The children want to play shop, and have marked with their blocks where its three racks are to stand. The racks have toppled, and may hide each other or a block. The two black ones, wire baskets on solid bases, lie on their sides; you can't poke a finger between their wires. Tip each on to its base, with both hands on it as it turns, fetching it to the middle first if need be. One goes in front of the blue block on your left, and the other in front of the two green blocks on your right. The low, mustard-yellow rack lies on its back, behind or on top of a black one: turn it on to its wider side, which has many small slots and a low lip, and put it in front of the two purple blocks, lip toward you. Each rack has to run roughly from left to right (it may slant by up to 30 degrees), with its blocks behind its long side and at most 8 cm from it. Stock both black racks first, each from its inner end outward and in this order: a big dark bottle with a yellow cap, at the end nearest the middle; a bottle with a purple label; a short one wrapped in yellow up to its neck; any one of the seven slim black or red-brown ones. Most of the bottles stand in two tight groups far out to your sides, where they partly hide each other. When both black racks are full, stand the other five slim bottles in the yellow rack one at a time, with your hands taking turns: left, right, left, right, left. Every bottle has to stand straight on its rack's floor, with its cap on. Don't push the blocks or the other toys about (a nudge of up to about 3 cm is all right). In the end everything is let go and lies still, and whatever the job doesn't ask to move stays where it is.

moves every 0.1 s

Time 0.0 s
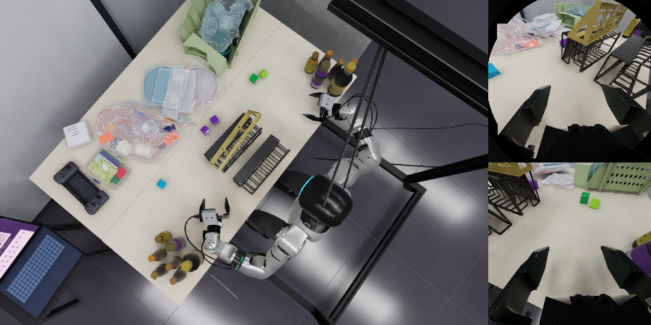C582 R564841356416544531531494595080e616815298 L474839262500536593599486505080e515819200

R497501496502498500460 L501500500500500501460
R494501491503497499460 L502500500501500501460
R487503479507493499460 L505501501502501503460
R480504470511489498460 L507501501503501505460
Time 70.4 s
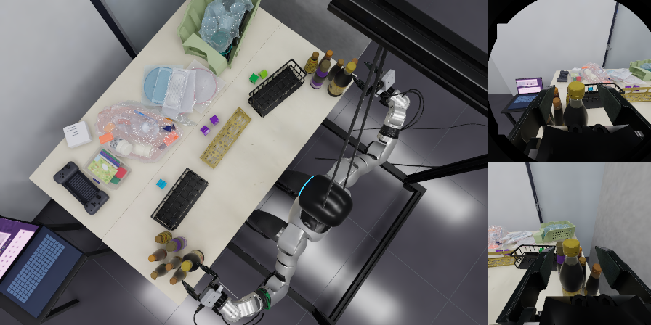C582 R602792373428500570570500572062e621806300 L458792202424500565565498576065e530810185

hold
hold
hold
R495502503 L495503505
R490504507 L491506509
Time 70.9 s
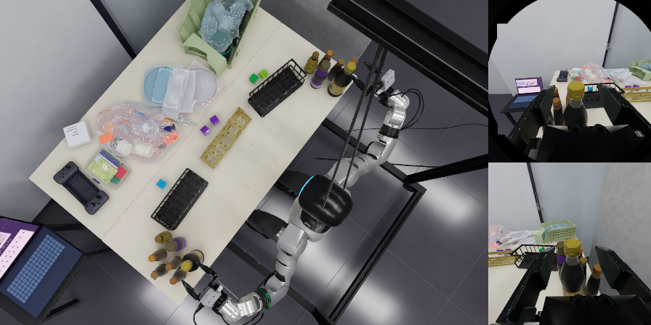C582 R601792373428500569569500572062e621806300 L457792203424500565565498576065e529811186

R483506513 L485510515
R481509517501500499500 L482512517
R484509516 L483511516500501501500
R488510514 L485511512
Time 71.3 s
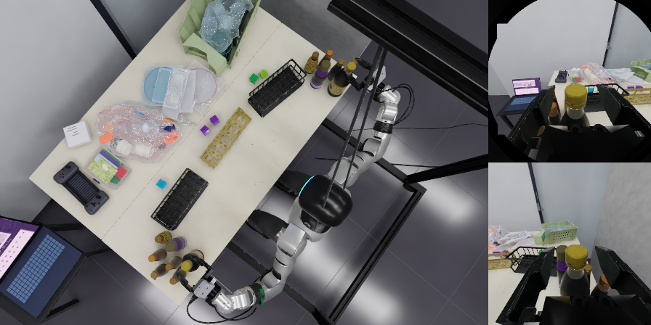C582 R594794378427499568568499573062e618807304 L452796208425500566566498575065e526812188

R492508510 L489508508
R495505508 L493505506
R498503505499500500460 L496503503500500500460
R499502503499500500460 L498501501500500500460
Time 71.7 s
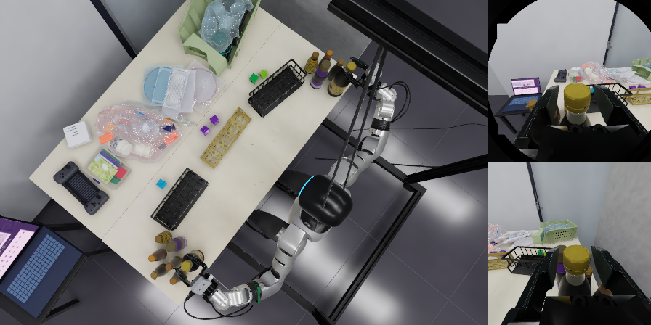C582 R592796380427500568568499573041e617807305 L450798210425500566566498575043e525813189

R500501501500501500460 L498500501500500501460
R500501501500501500467 L499499501500500501467
R500501500500500500467 L499499501500500501469
R500501501500500500468 L499499500501500500469
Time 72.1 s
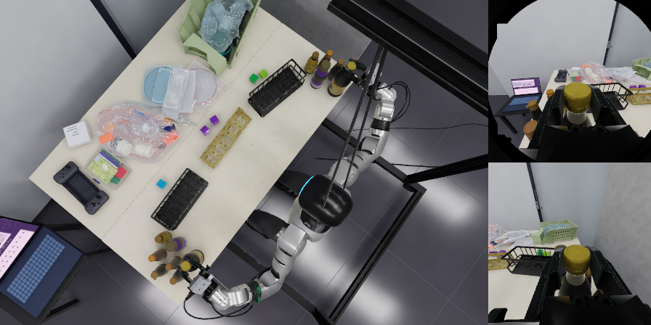C582 R592796380427500568568499573033e617807305 L450798210425500566566498575032e525813189

R501501501 L499499500501500500469
R501498501 L499498500
R500496500 L500497500
R501488497 L500492500
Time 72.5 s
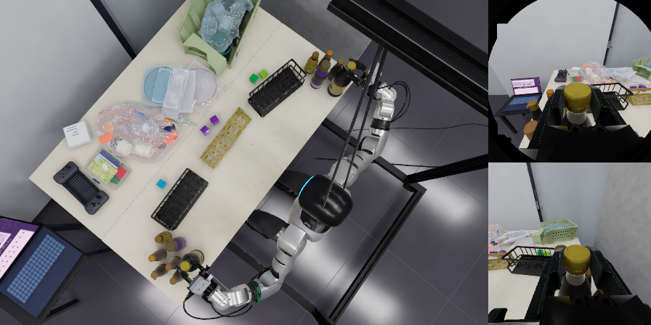C582 R592796380427501568568500573033e617807305 L449798210425501566566498575032e524813189

R502479494 L501487501
R503472490 L503483502
R501467488504499502490 L505481504
R499465488506498502490 L505479506500501505490
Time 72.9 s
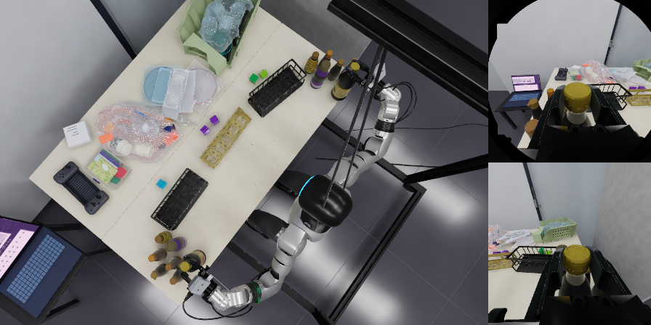C582 R594792378428504570570502572033e619804304 L449796210424503565564496576032e524811188

R499469489506498501490 L504480505500501505490
R500474491505499501490 L504482505500501504490
R499478493505499502490 L504484504500502504490
R499476491505498502490 L505483505501502504490
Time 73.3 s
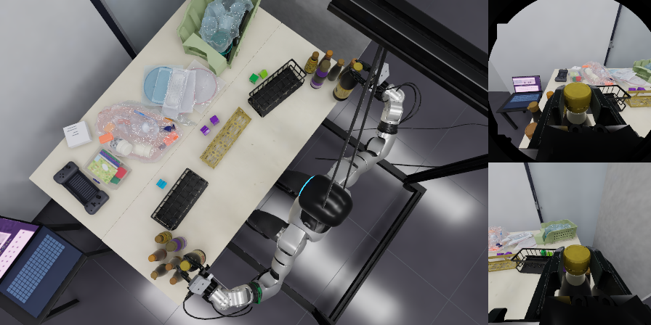C582 R595788375428504570570502572033e621803303 L450794210424503564564496576032e524811188

R500473489505498501490 L505481506501501504490
R500477491505499501490 L505483506501501504490
R498482495505499501490 L504486504500502504490
R497486497505498501490 L502488502500502504490
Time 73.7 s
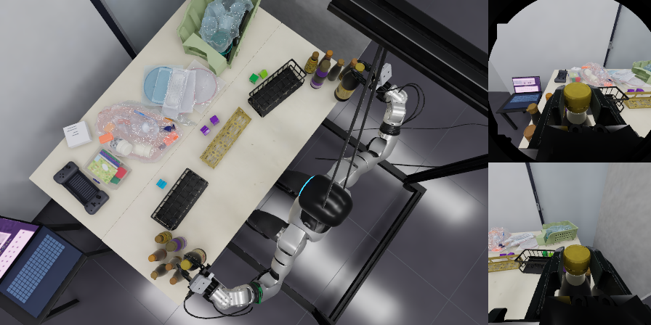C582 R595784373428504569570502572033e622801302 L451792211424503564564496577032e523810187

R499488498504499501490 L502489502500502504490
R499488498505499501490 L502490501501501504490
R499488498505499501490 L502490502501501504490
R498490498504499501490 L502491502501501504490
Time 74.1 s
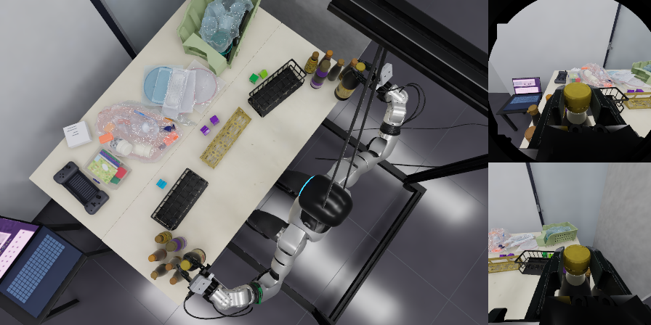C582 R596783373428502569569501572033e622801303 L451791211424502565565497576032e523810187

R499493499503499501490 L501494502
R499496499 L501496501
L501498501
hold
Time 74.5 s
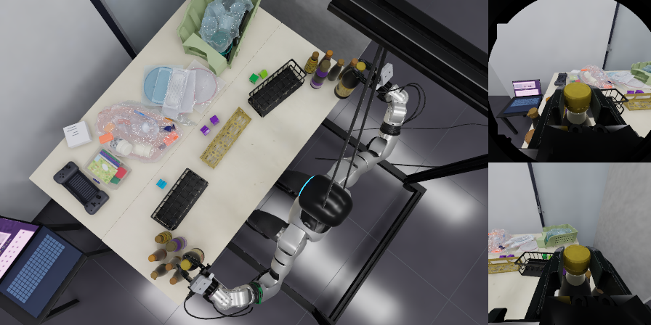C582 R595781373428500569569500572033e622801303 L451789212424500565565498576032e523810187

hold
hold
hold
R493498499 L500498505
R487496498 L501495511500501499490
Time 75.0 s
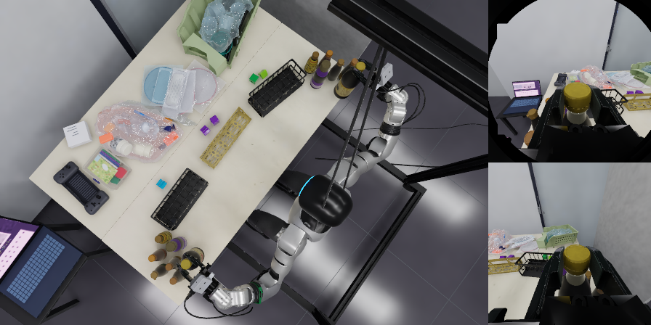C582 R594781373428500569569499572033e621801303 L451788213424500565565498576032e522810188

R474493495500497500490 L502490522500503499490
R466492493499497499490 L503486531499504499490
R465493493498497499490 L503486531499504499490
R463493492498496498490 L503488532499503499490
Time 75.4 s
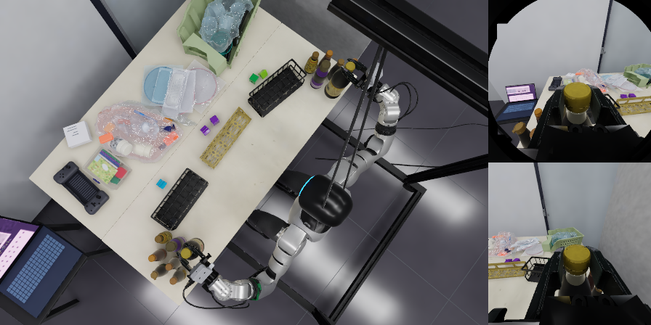C582 R584776371425499566566499575033e619802306 L452783222427499569569499573032e518808189

R463493493499497498490 L502488532499502498490
R461492493499497499490 L503486536499503499490
R460492492499497499490 L503486536499504498490
R460493493498497499490 L502488536499503498490
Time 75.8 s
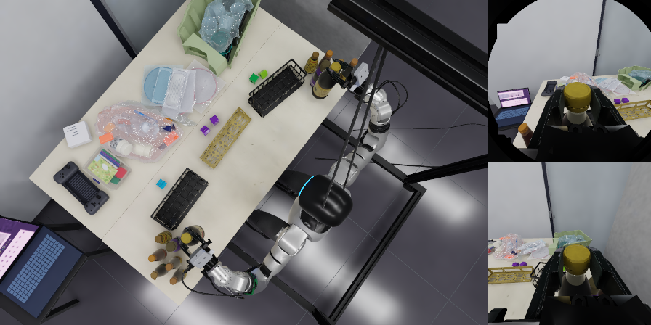C582 R570772368422498563563499578033e616801311 L453776235430499572572499570032e512805192

R461494494498497498490 L501488535499503498490
R460495495498497498490 L500490535499503498490
R460496497498497498490 L498491536499503498490
R460497498499497499490 L496492535499503497490
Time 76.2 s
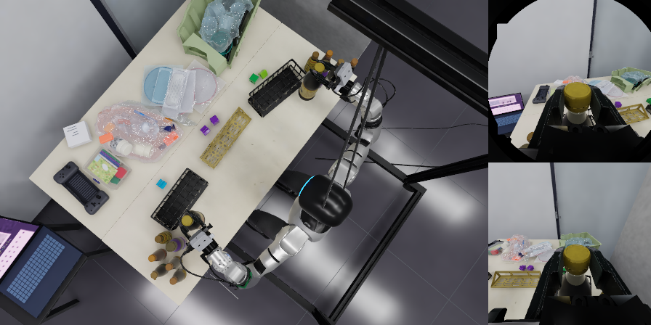C582 R555768365419500559559498581033e610797316 L455770248435499576576500565032e505800197

R460499500499497499490 L491494535499503497490
R460499502499497500490 L488495535500503498490
R460497503499497500490 L485496535501503498490
R460497504499498500490 L485497536501503498490
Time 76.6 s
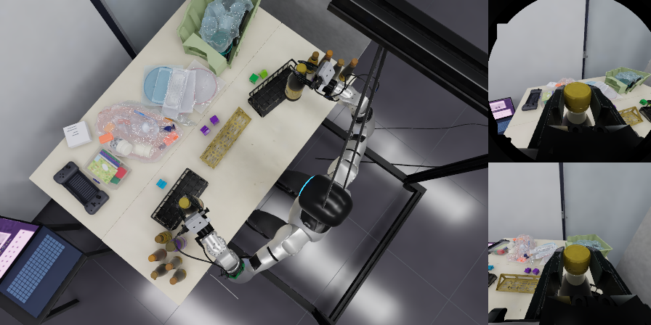C582 R541767364416501554554498584033e605793321 L453768262440501580580500560032e500794202

R459498505499498500490 L483497536500502499490
R459498505499497501490 L483497536500502499490
R459499506499497501490 L482500533500501500490
R459501507499498501490 L482503531500502500490
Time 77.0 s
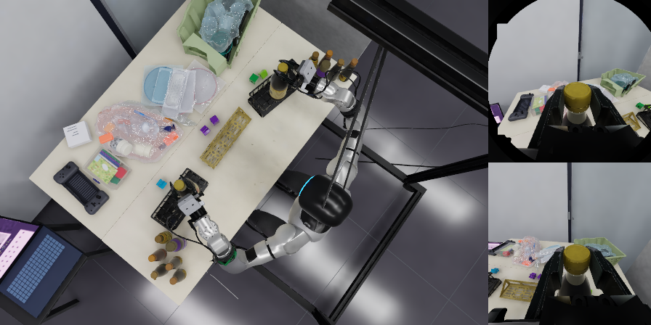C582 R526765364413501549549499587033e598789325 L449767275444502583583498556032e495790210

R470501507500499500490 L486502522
R480507507 L489502513
R488510508 L492504508
R492507505 L494504505
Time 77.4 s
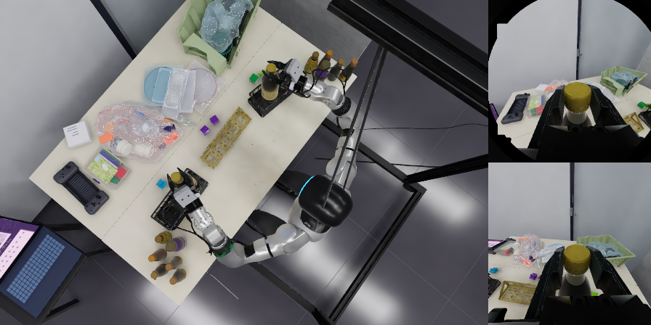C582 R518770365412505548548500588033e593789326 L447772280445504584584498555032e494791213

R496503503503500503490 L496504502
R499505502503500503490 L497506500
R498506500503500503490 L500506501502500503490
R498506498503500504490 L501506501503500503490
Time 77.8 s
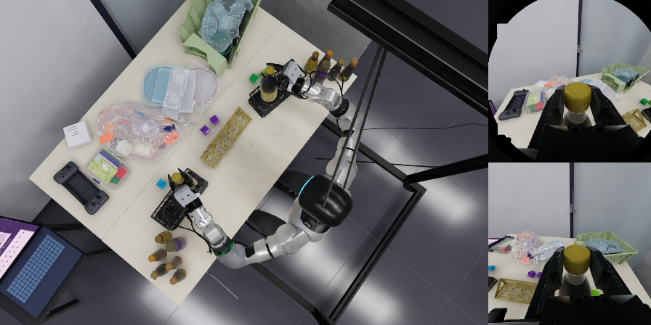C582 R518777366413506548548500588033e594793326 L446779280445506583584498555032e495795212

R498505497503500504490 L502505502503500504490
R498502498504500504490 L502503502504500504490
R497498497504500504490 L502499502504499504490
R497496497504500504490 L502496502504499504490
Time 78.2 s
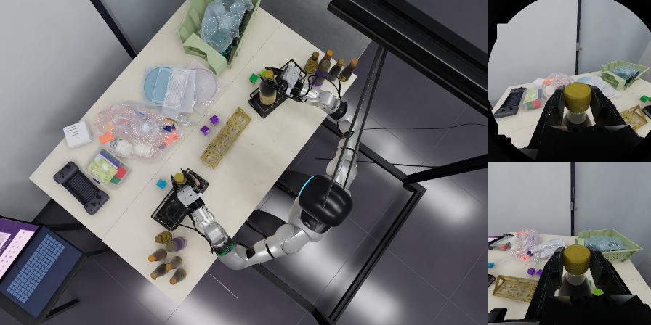C582 R517783365412506547547500588033e595796325 L447784281446506584584497554032e496799211

R497495496503500504490 L502494502503499504490
R498495497503501504490 L501494502503499503490
R498495498503501504490 L501495501503499503490
R497497497503501503490 L501496502503499503490
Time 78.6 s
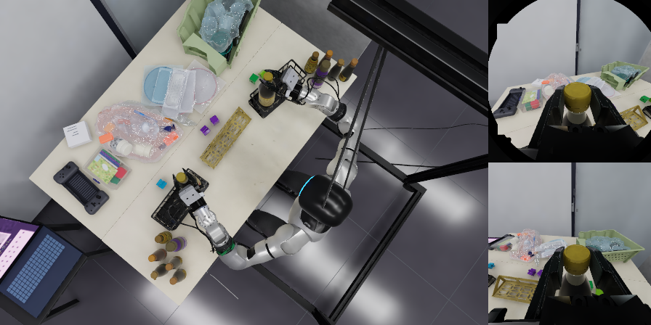C582 R517784364412504548548500588033e595798324 L448785282446504584584498554032e496800211

R497499497503500502490 L501498502502499503490
R497499498 L500498502
R498499500 L499498501
R498499500 L499498501
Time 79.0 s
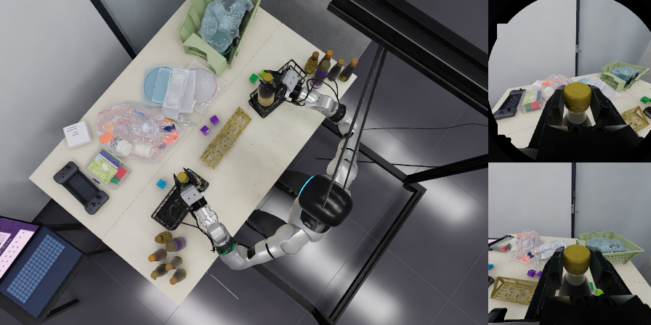C582 R517784363412502548548499588033e595799324 L449785282446503584584498554032e497801211

R498499500 L498498500
R498499500 L498498500
R498499500 L498498500
L498498500
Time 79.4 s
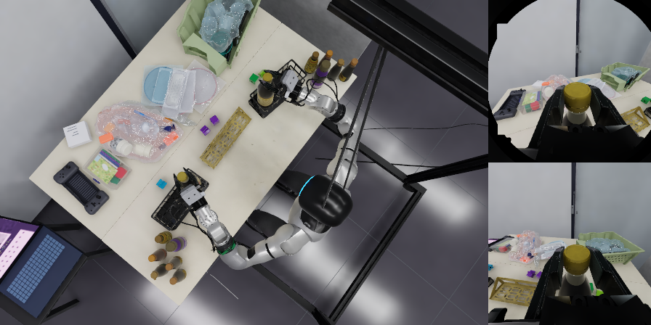C582 R516784363412501548548499588033e595800324 L449785282445502584584499555032e497801211

L499498500
L499498500
L499498500
hold
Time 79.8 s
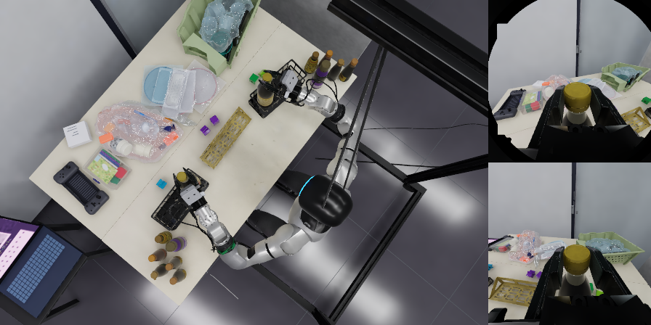C582 R516784363412501548548499588033e595800324 L448785282445502584584499555032e497802211

hold
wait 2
R500503500 L501502499
R501507500 L502505499
R501506501 L503505499
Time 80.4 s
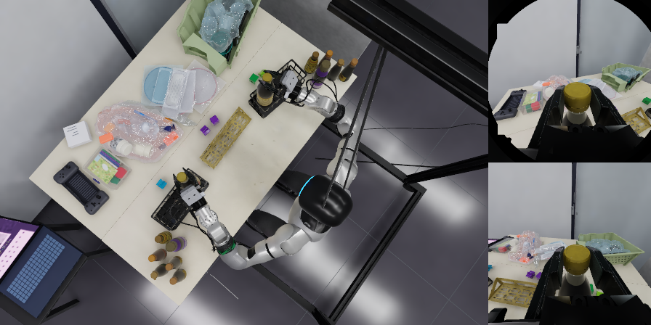C582 R516784363412500548548498588033e595800324 L448785282445501583583499555032e497802211

R501506501 L502504500
R501506501498501499519 L501504500499500499520
R501506502498501499519 L501505500499500499520
R501506501498500499516 L501505500499500499516
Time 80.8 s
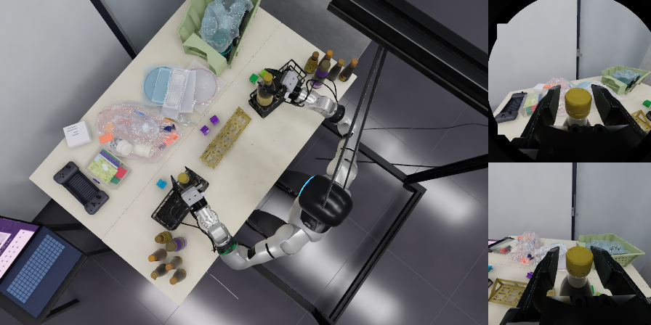C582 R516783363412499548548498588049e595800323 L449783282445498583583499555049e497802211

R501508501 L501511501497500498500
R501507502 L500511501497500498500
R500506501 L500509501498500498500
R500504501 L500507500
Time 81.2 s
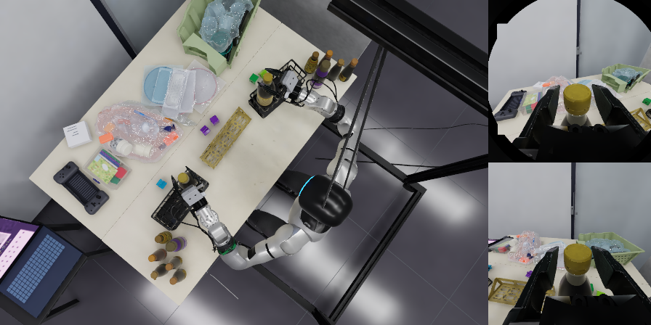C582 R516784363412500548548499588050e595801323 L449785282445500583583499555050e497802210

R502500499 L501501498
R505497497 L503497496
R510490493 L507489490
R514482490 L510483485
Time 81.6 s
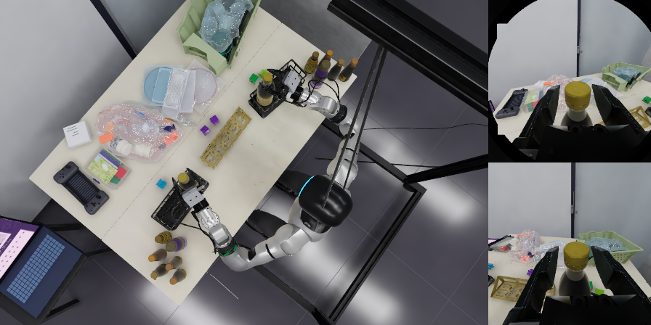C582 R519783362412501548548499588050e597800323 L450785280444502583583500556050e498802208

R521483491500500500519 L510482479500501499514
R526485492500500500519 L509484475500500499514
R532493499499500500510 L503492468500499498508
R535498504 L499498464500499497500
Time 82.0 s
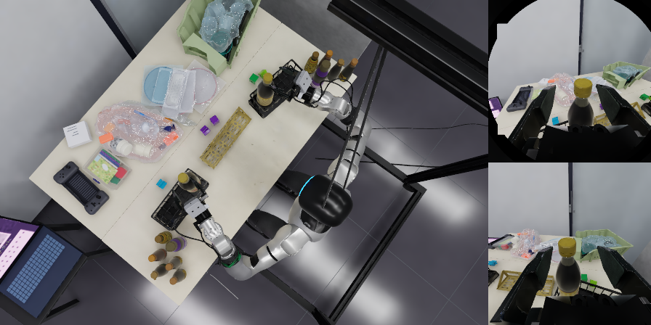C582 R529782362413504549549500587068e604798320 L451782270443505582582499557063e501799202

R532500507500501501500 L496499466
R533501510 L494499466501499499500
R535505512500502501500 L492501463500498499500
R539508514 L489503459499497499500
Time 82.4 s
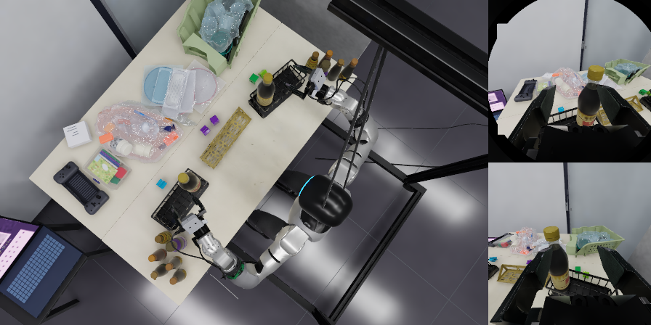C582 R541784365413504550550502587068e611801315 L450785258442508581581496558063e506800195

R538508514500502500500 L490504459499496499500
R538509514 L491506459499496499500
R538510514501502500500 L492508460499496500500
R538513513501503500500 L493511461500495501500
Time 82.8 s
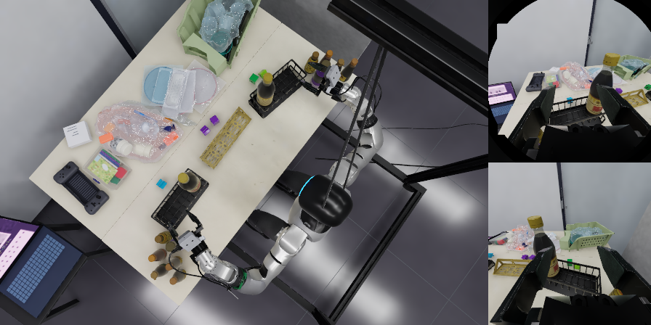C582 R554789369415504552552503585068e615803310 L447789244439511579579495562063e511801191

R537515512501504499500 L495512462500494502500
R536516511501503499500 L497513462500494502500
R536516511502503498500 L497514462500495503500
R536517512502503498500 L497515463500495503500
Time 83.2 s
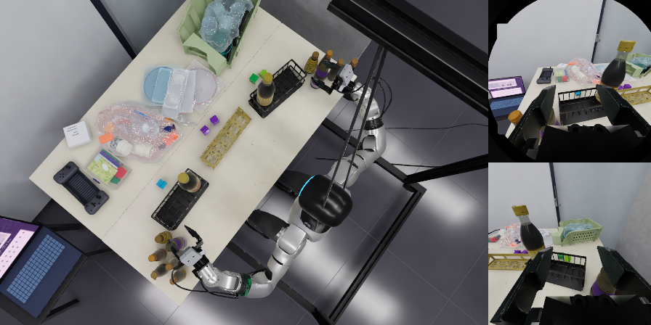C582 R567795373417505555555503583068e618804306 L446796231434511574574495567063e517805188

R534517511502503498500 L497514466499495503500
R525513508 L498509475499496502500
R520512506 L498508480499497502500
R516511506501502498500 L498509483499497501500
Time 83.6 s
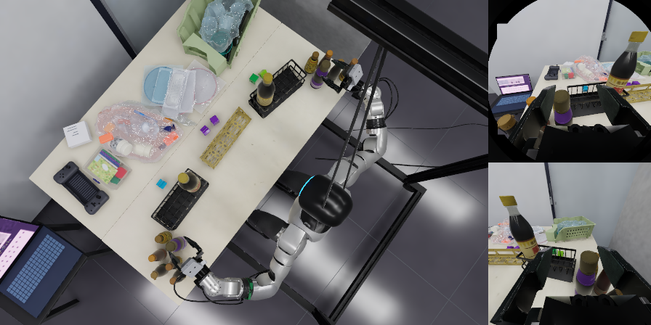C582 R576799377418505558558501582068e618805305 L446800222430510571571497570063e520807187

R515512506 L497510484
R511511504 L498508487
R509509504 L498507489499498501500
R507508503 L499507491
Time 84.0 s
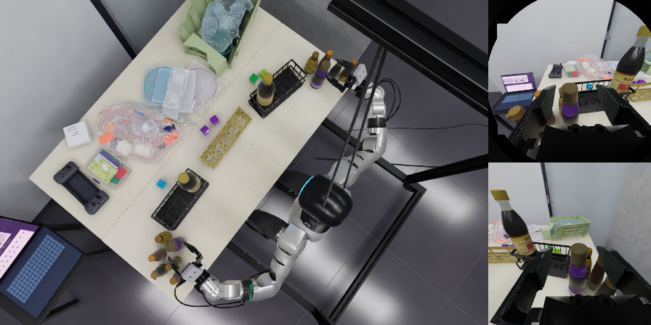C582 R580802379420504559559501581068e618805306 L445803218428509569569498572063e521808187

R506507502 L500506493
R503506502500500498500 L499507494
R501507503 L498508496499499499500
R500507504 L497508496
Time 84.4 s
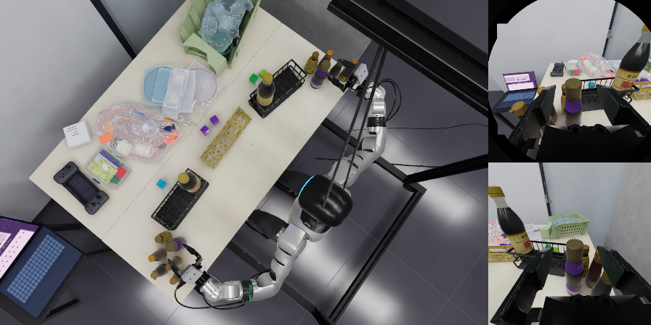C582 R582804380420504560560501580068e617806306 L444805216428510568568498573063e522808187

R500505503 L498505498
R499503501 L499503498
R498502499
R498501499
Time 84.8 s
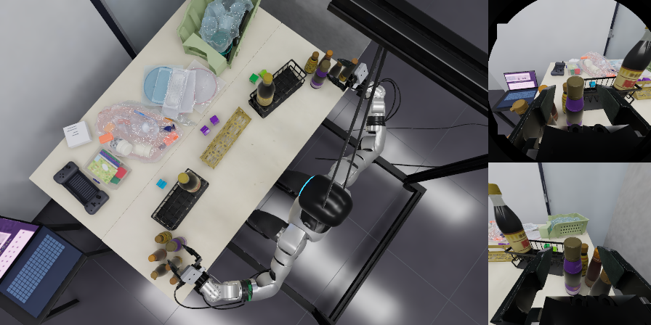C582 R582805381420505560560501580068e616806307 L443806216427510568568498573063e521809188

R498501499
R498501499
hold
hold
